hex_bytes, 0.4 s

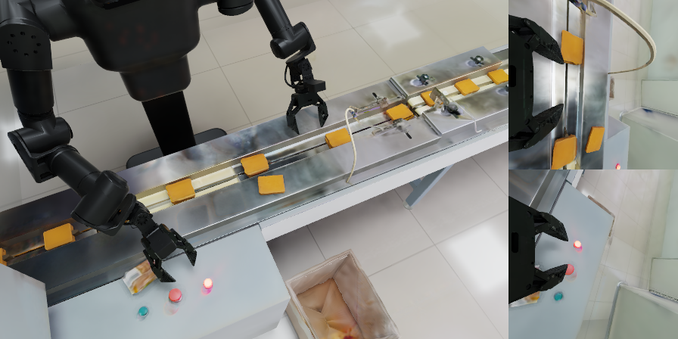R -204 999 263, 37 85 -38, -74 3 -67, 63. L 211 1020 777, 22 77 -60, -92 -5 -40, 95. Camera 1087, 0 85 52, 100 0 0

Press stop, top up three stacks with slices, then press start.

79D209764A999424D822D81262F905792876793000
